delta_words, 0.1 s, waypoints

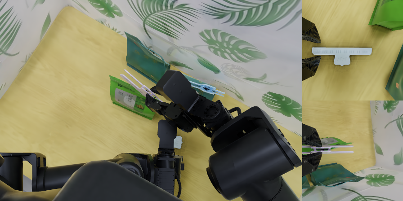R 3 715 143, -52 76 39, 61 1 79, 12. L 55 934 -21, 10 99 14, 99 -9 -7, 29. Camera 987, 0 98 17, 100 0 0

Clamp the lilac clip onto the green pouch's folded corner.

R right 2 down 4 away 6 ccw 6 tipright 2 close 12 L right 0 tipaway 0 open 1
